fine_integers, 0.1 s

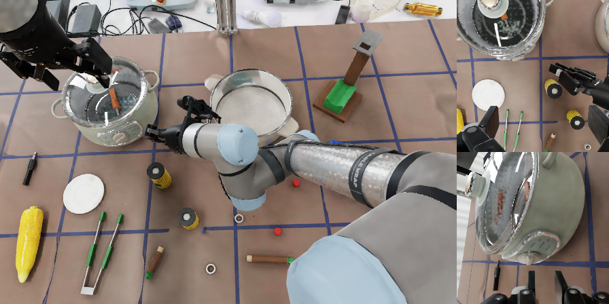R 527 206 139, 37 75 -55, 5 -61 -79, 23. L 506 258 382, 9 -1 -100, -1 -100 1, 88. Camera 174 -15 800, 41 3 -91, -2 -100 -5
52688,20585,13884,-21850,1507,-4515,2259,50609,25844,38226,31274,-117,1392,8760

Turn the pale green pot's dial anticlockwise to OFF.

52863,26092,11168,-20531,1543,-4925,2236,50609,25844,38227,31274,-117,1392,8760
